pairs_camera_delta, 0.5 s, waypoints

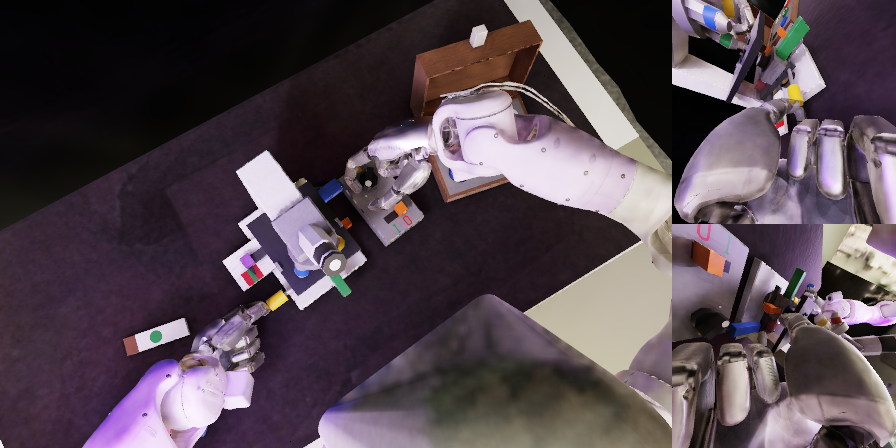R 50 -45 857, -36 73 57, 54 67 -52, 32, tips -57 -74 198, -51 -111 196, -28 -76 100, -9 -79 93, 10 -87 83. L -117 136 891, 80 -48 37, -26 29 92, 0, tips -40 92 188, -42 98 188, -23 75 103, -3 77 97, 16 85 87. Camera 952, 0 -20 -98

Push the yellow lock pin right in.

R: position x=+0 y=+0 z=+0 grip=+2 thumb thumb_x=+0 thumb_y=+0 thumb_z=+0 index index_x=+0 index_y=+0 index_z=+0 | L: position x=+8 y=-6 z=+1 rotation rx=+0.1 ry=+0.1 rz=-0.1
